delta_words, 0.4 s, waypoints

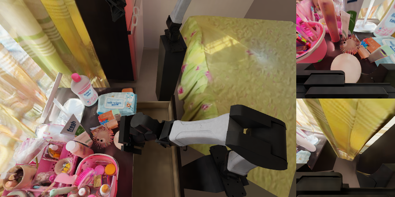R -167 486 729, -71 69 -16, -22 0 98, 74. L -80 696 163, -76 65 1, 1 0 100, 74. Camera 714, 0 88 47, 100 0 0

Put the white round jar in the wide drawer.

R right 0 tipaway 0 L left 4 up 5 away 1 tipleft 1 close 6
